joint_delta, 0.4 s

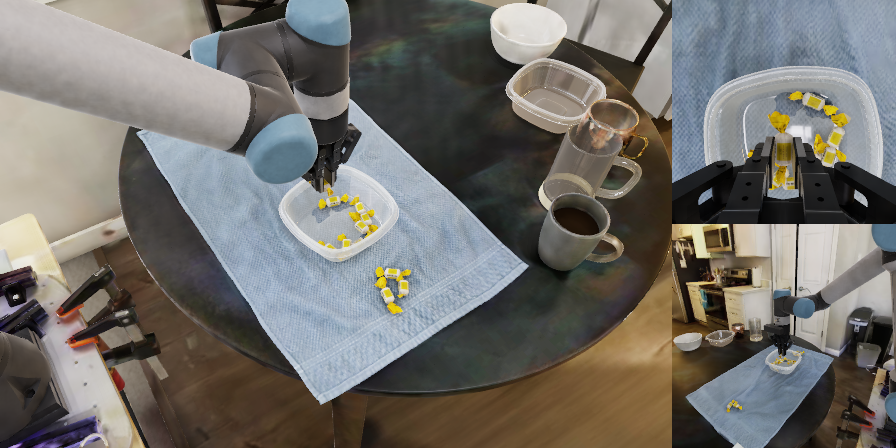R joints -194 -73 111 -128 -90 -104, 549 6 110, 0 0 -100, 100 0 0, 13. Camera 219 -508 768, 35 51 -79, 82 -57 0

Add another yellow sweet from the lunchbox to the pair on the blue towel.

R553526474498500554487
